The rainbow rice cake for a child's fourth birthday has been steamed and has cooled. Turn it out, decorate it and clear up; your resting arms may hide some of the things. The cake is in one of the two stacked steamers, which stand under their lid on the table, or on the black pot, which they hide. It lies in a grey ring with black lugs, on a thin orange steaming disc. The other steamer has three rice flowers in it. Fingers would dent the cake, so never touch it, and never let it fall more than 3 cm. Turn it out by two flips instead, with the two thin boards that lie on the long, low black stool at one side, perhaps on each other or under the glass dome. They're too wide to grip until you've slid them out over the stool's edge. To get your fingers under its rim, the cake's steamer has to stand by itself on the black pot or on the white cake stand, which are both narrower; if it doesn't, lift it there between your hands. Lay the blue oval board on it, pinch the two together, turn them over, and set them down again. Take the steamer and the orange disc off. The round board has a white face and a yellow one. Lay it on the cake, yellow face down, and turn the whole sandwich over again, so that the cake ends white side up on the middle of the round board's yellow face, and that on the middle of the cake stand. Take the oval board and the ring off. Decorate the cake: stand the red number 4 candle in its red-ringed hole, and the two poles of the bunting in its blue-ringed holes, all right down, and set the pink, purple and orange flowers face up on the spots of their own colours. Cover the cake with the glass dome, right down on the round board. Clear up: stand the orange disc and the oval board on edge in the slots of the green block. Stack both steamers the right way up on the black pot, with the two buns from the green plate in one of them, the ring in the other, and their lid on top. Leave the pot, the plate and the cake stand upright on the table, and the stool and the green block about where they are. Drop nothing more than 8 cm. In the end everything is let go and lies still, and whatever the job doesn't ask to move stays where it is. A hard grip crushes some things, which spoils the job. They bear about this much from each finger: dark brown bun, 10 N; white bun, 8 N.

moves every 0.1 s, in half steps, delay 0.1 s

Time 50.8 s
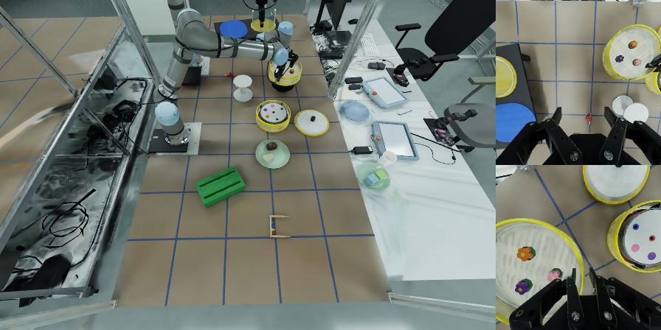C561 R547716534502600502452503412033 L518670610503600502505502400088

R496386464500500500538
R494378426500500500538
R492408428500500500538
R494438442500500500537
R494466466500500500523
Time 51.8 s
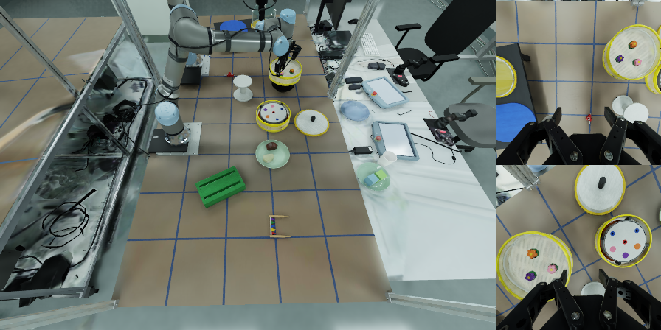C561 R546698525502600502452503412071 L518670610503600502505502400088

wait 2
R506512480500508500500
R518538418500532500500
R529576330500562502500
R526616236500596502500
R519602268500584502500
R496622220500604504500
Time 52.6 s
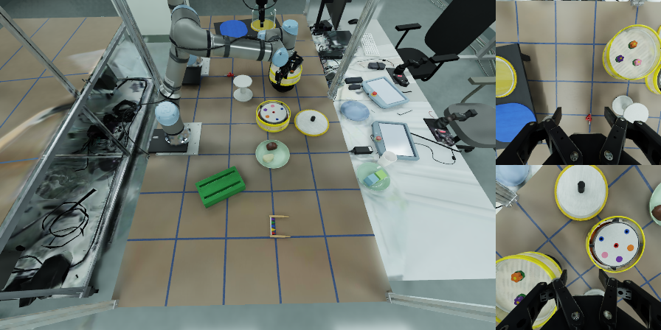C561 R549706507502600501434502425071 L518670610503600502505502400088

R489590292500578502500
R465608252500594504500
R467580314500572502500
R445592288500584502500
R431592294500584502500
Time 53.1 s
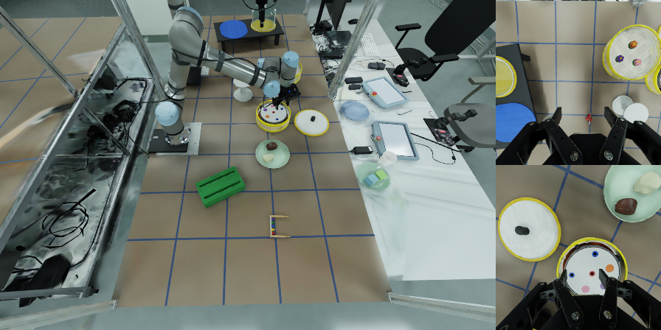C561 R547722471501600501407501462071 L518670610503600502505502400088

R431580320500576502500
R445558370500556502500
R464536422500534502500
R480518460500518500500
R490510482500508500500
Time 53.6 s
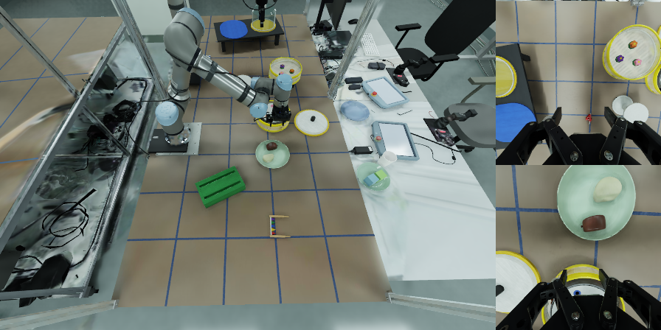C561 R538732448500600500400500495071 L518670610503600502505502400088

R496504492
R498502496
hold
hold
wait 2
L506480470500492500483
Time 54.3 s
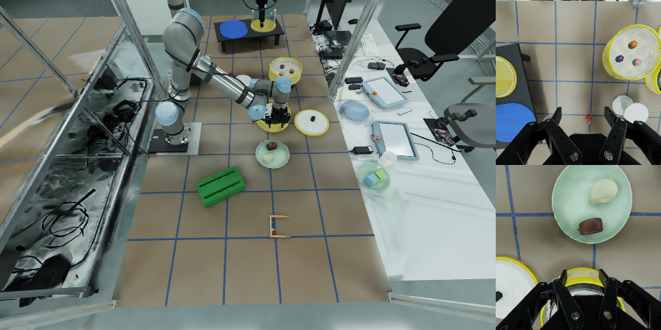C561 R538733446500600500400500498071 L518670610503600502505502400088

L512460440498482500483
L515440412498474500483
L519428394498468500490
L521422384498466500500
L521420380498464500500
